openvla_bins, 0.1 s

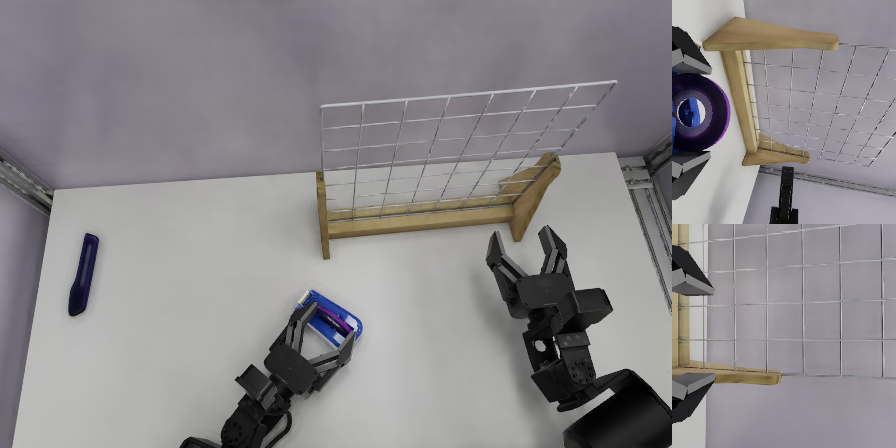R 280 17 723, -12 -89 45, 99 -11 4, 70. L -4 155 752, 63 -71 32, 78 53 -34, 69. Camera 816, 0 -37 -93

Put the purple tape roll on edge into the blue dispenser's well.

128 128 128 128 128 128 168 128 128 128 128 128 128 195
